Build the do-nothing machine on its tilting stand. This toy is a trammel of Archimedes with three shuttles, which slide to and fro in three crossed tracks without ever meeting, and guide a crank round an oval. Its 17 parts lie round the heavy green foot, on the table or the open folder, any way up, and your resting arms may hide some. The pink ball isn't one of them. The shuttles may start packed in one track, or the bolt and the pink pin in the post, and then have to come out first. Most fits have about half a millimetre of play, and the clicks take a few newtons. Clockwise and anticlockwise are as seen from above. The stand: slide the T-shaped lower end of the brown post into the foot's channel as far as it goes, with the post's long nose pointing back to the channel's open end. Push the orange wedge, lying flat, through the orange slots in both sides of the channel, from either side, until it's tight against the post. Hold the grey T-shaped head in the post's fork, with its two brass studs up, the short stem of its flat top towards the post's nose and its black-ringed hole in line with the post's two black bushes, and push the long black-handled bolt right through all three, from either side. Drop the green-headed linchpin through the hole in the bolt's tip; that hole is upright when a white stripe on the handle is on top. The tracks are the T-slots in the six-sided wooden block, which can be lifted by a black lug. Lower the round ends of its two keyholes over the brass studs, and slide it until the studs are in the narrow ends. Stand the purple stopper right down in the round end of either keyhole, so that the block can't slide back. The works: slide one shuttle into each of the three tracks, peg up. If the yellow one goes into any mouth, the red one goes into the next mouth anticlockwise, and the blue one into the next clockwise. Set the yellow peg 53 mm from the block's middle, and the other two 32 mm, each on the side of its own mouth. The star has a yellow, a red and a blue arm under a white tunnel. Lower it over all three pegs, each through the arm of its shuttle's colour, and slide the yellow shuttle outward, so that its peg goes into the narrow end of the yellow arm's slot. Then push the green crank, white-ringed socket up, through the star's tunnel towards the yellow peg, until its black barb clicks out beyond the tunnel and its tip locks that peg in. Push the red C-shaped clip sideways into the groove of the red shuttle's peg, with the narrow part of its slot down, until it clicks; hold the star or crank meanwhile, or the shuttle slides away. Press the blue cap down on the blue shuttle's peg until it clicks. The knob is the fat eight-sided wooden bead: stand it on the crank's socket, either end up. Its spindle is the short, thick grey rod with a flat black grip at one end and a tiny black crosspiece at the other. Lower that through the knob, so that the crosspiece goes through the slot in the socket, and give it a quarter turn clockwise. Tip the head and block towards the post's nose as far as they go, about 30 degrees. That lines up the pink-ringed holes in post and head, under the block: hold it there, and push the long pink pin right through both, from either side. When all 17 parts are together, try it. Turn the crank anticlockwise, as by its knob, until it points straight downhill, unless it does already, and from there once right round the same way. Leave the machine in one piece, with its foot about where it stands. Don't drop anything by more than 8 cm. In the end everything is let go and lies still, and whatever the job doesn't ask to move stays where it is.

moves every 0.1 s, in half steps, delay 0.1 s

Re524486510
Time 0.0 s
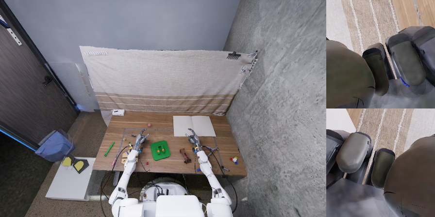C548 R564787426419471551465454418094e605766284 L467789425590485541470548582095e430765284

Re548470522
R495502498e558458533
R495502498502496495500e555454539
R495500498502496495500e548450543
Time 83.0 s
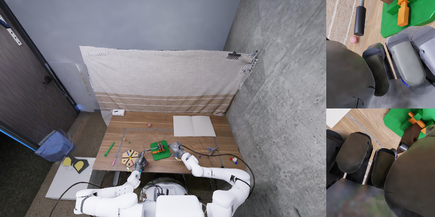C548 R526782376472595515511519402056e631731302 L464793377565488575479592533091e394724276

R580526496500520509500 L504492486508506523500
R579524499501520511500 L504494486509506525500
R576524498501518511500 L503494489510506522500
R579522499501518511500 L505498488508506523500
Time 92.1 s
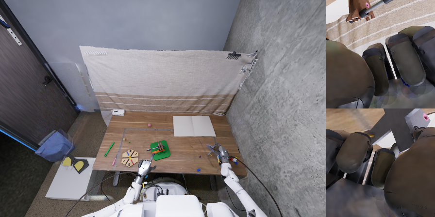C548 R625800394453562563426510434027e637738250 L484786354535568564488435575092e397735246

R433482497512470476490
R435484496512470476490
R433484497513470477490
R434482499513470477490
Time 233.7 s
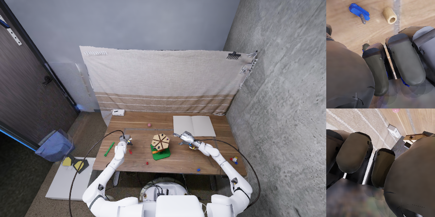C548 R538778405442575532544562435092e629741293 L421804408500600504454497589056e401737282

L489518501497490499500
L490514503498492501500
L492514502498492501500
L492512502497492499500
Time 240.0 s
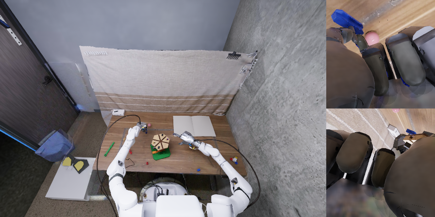C548 R538778405442575532544562435092e629741293 L463801443508600501489500599005e427735319

L570478513502520499497e523472531
L567476512502520499497e523472531
L566476508503522501497
L571476505502524499497
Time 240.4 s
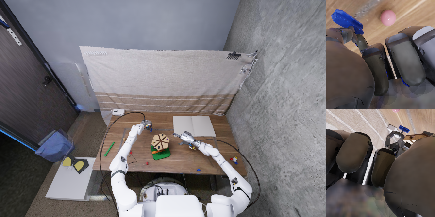C548 R538778405442575532544562435092e629741293 L476796444509600501503499600005e431731324

L567478503502522499497
L565474499502522499497
L568474496503524501497
L565476495503522501497
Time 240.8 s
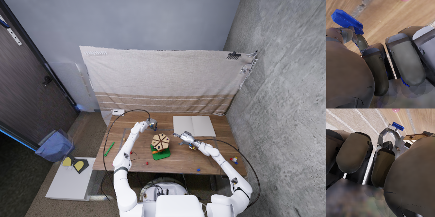C548 R538778405442575532544562435092e629741293 L488792444510600500520498598005e437727329

L564476489503524501497
L565476481503526501497
L559478482503522501497
L558476476502524504497
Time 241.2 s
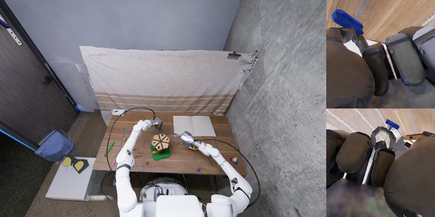C548 R538778405442575532544562435092e629741293 L501787441510599501535496594005e442723332

L558478469503528505497
L553480472503526505497
L549480465503526505497
L547480457503528505497
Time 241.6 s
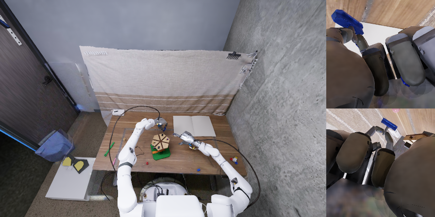C548 R538778405442575532544562435092e629741293 L510783435507600500551496586005e445719334

L543482461503524505497
L540484465503520505497
L538484466504520507497
L538484469503518505497
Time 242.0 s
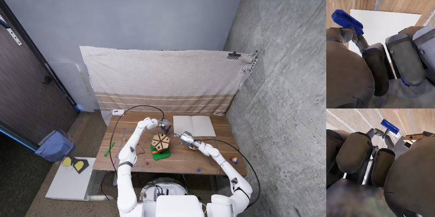C548 R538778405442575532544562435092e629741293 L518780427504600501564496577005e445718335

L525488482502512504497
L516494480502508504497
L510500476502508504497
L507502478501506502497
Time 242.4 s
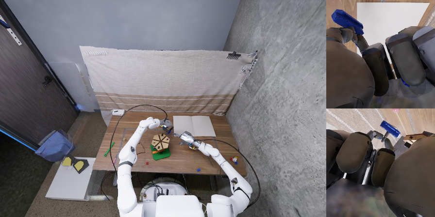C548 R538778405442575532544562435092e629741293 L521778423502600503569497572005e445718335

L499506485
L493508488
L492508489
L492508489e483502493
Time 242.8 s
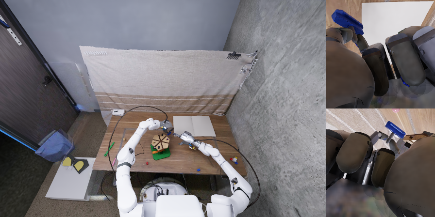C548 R538778405442575532544562435092e629741293 L520780421501600503570497571005e442720333

L493506490e484500495
L491508491
L497504495
L503504496
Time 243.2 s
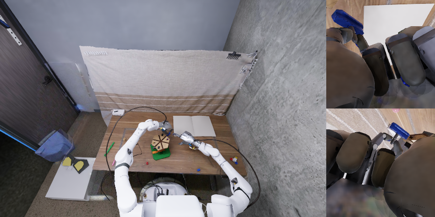C548 R538778405442575532544562435092e629741293 L519780419501600503570497572005e439720333

hold
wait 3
L500502496497500499497
L496502493496502500497
L493502490
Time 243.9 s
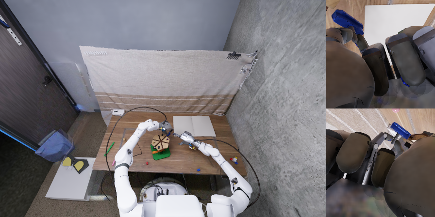C548 R538778405442575532544562435092e629741293 L518781418502600501570498571005e439720332

L491500491
L491498491
L486500491
L493498495
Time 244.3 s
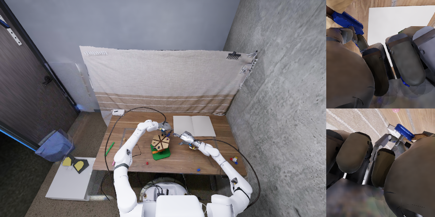C548 R538778405442575532544562435092e629741293 L517781417501600501571499571005e437721332

hold
hold
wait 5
L491502491500498500497
L484504483499496503497
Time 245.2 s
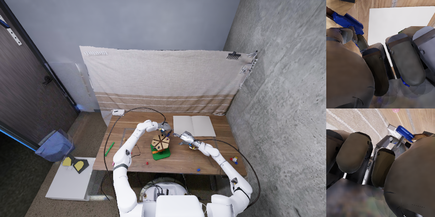C548 R538778405442575532544562435092e629741293 L516781416501600501570498571005e435722330

L479504477
L481500476
L478502476
L478502476
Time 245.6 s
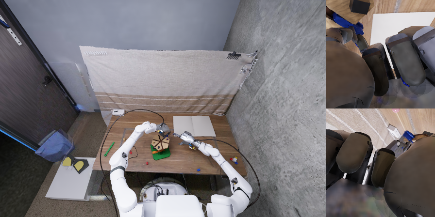C548 R538778405442575532544562435092e629741293 L512781412500600500569500572005e429724327

L481502476
L482502480
L487502484
L489502488
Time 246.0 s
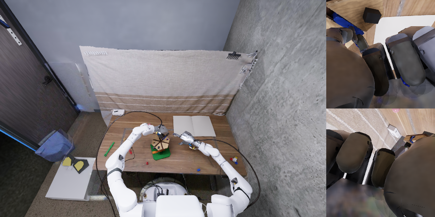C548 R538778405442575532544562435092e629741293 L508781408500600501569499572005e424725324

L489502488
L489502488
L494502492
L494502492
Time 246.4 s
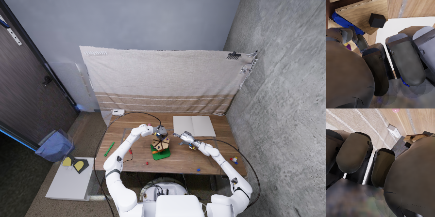C548 R538778405442575532544562435092e629741293 L506781406500600501569499572005e422725322

L493502490
L494502494
hold
hold
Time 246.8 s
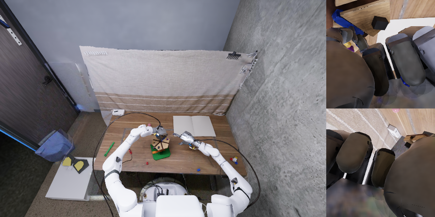C548 R538778405442575532544562435092e629741293 L505781405500600501569499572005e421726321

hold
L501502497500500500525
L501502497500500500525
L500500500500500500516
hold
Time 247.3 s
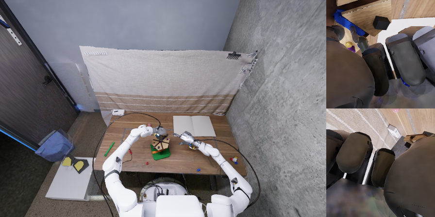C548 R538778405442575532544562435092e629741293 L506781405500600500569500572025e421726321

hold
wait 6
L502476499
L502452499
L489442501502500499532
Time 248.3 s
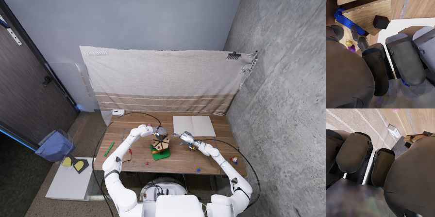C548 R538778405442575532544562435092e629741293 L506778404500600500569500572025e420724321

L475448500502498499532
R488490490498494496500 L449474493502494499516
R474480482496490493500 L433492488502494499500
R473472483499488494500 L434506487500494500500
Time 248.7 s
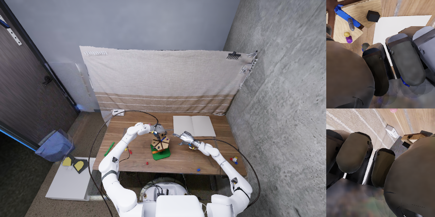C548 R535777403443577528548559435092e629741294 L497771403501600501567499574055e415722318

R474470485501488493500 L439510487500494500500
R472472481498488492500 L437514484500494500500
R468466478498486492500 L425520483500492500500
R479476486499490494500 L450514488
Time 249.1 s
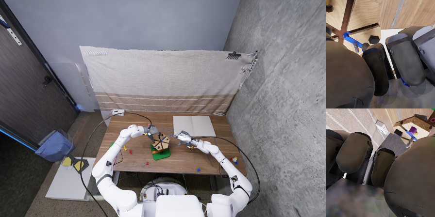C548 R530772399445580522556556439092e629738297 L484773401500600501564499577055e408721311

R477474487500492496500 L452516487500496500500
R470474482499490494500 L447518485499496498500
R463468477498486492500 L426524485500492500500
R475474486499490494500 L450518491500494500500
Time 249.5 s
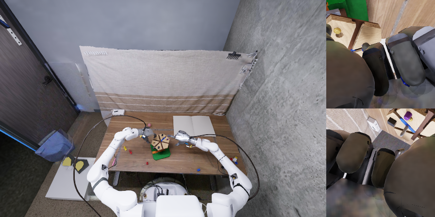C548 R525768395447583517563552442092e628737300 L474776398501600501561498579055e403720305

R478476489500492496500 L450520488498496501500
R476478485499490494500 L443522487500496500500
R470474482499488494500 L423530487500492500500
R479478491501492497500 L447522490500494500500
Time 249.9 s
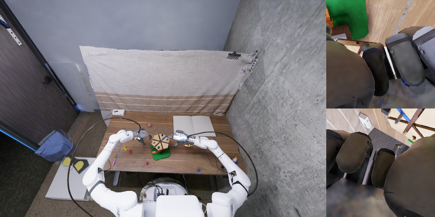C548 R520764392450585512568548445092e627735303 L463780396501600502559498581055e400719299

R490488498 L450524488498494501500
L443526487500494500500
L424534486498492501500
L449526489498494501500
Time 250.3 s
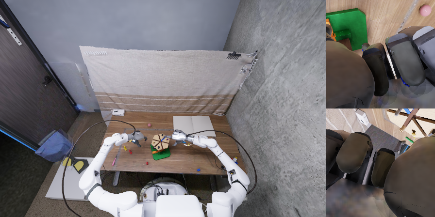C548 R519763392449585512569549446092e626734305 L452785394501600501556498583055e397718295

L451526490500494500500
L443530487500494500500
L425538483499492503500
L450526488
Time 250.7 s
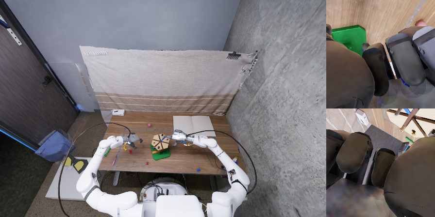C548 R519763392450585512569548446092e626734305 L442790392501600502553498585055e396717292

L452530487498496501500
L446534488499496498500
L431544485498492501500
L450532488498494501500
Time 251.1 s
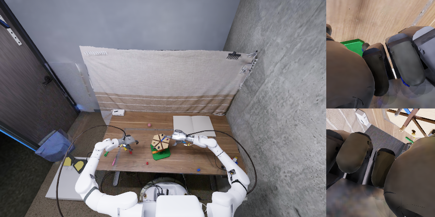C548 R519763392450585512569548446092e626734305 L432796390501600502550497586055e395718290

L454532486498496501500
L450534486500496500500e504518495
L447540485500494500500e504522495
L460532489499494498500
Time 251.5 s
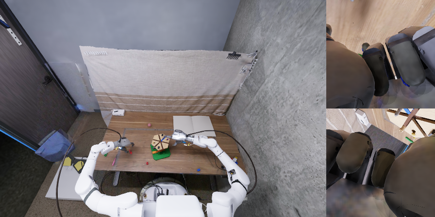C548 R519763392450585512569548446092e626734305 L422802387500600502548498588055e396719289

L469524494
L477520494
L480516497502498499500
L485514497
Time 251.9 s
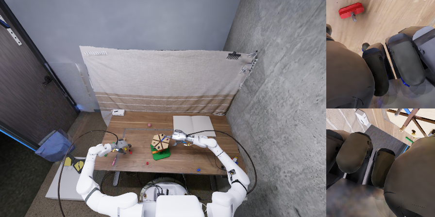C548 R519763392450585512569548446092e626734305 L417805386501600502546497589055e396721290

L486516496499498498500
L489514497
L489512497498498501500
L490510498
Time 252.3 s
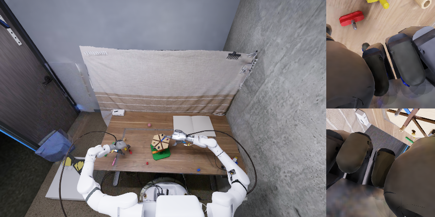C548 R519763392450585512569548446092e626734305 L414808386501600502545498589055e397722291

L491510496
L495508496
L501504497
L502504499
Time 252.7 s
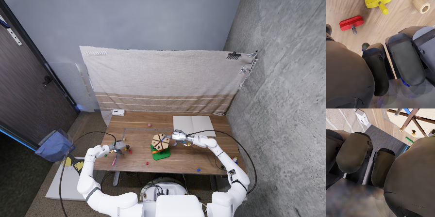C548 R519763392450585512569548446092e626734305 L413809386501600502545498589055e397722291

L502504499
hold
hold
hold
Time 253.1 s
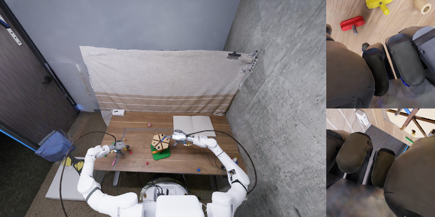C548 R519763392450585512569548446092e626734305 L413809385501600502545498589055e397723291

L517512511502500499467
L533526523502500499467
L541534526500500500487
L536532524
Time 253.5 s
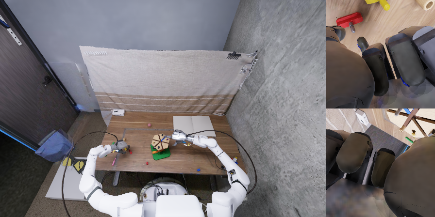C548 R519763392450585512569548446092e626734305 L418813389501600502545497589022e399725293

L521520518
L513520511
L504522507
L506524506
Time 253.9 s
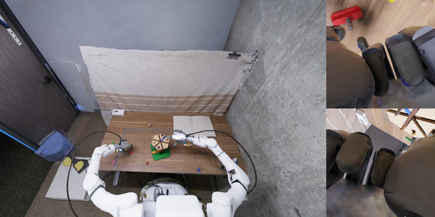C548 R519763392450585512569548446092e626734305 L421817391501600502545498589022e401727296

L503514505
L502512504
L498512501
L498516501
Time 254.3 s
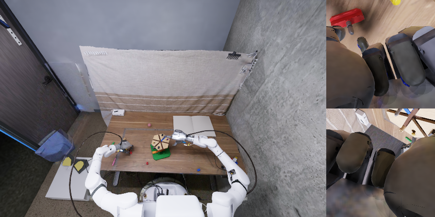C548 R519763392450585512569548446092e626734305 L422820392501600502545498589022e403729297

L498512501
L500510500
L501510502
L498508501
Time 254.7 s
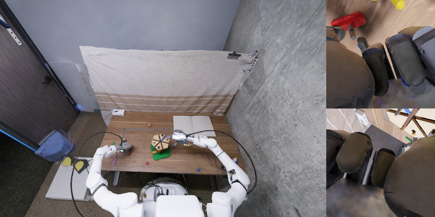C548 R519763392450585512569548446092e626734305 L422823392501600502545498589022e403730298

hold
hold
hold
hold
L500500500500502500477
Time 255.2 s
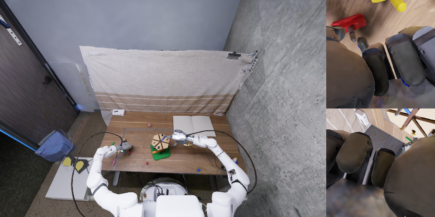C548 R519763392450585512569548446092e626734305 L422823392501600502545498589022e404730299

L500500500500502500477
hold
hold
hold
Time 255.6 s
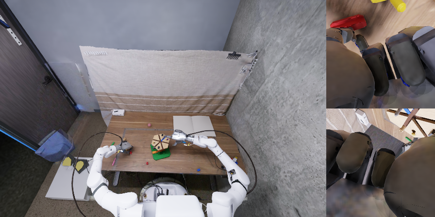C548 R519763392450585512569548446092e626734305 L422823392501600502545498589005e403729298

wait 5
L500478500
L503456501
L510440506502492499497
L519442510502486499497
L541446510501480502497
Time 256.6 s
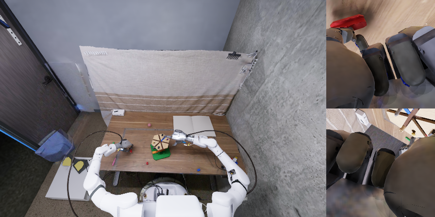C548 R519763392450585512569548446092e626734305 L424813394502600502540497592005e400727293

L558446515499474503497
L574444515499472503497
L578444515498470501497
L579442517500468500497
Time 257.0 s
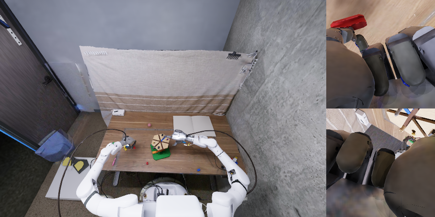C548 R519763392450585512569548446092e626734305 L436802398500600502519498598005e396724285

L578440519501468502497
L581438520500468500497
L586434522500468500497
L586432525502468499497e538556546
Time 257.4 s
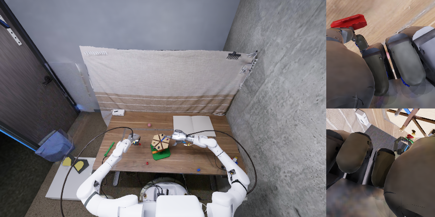C548 R519763392450585512569548446092e626734305 L449792403497600500493500600005e398727287

L589432527503470496497e551558561
L583440524501472497497
L577446520501474497497
L565468511501484497497
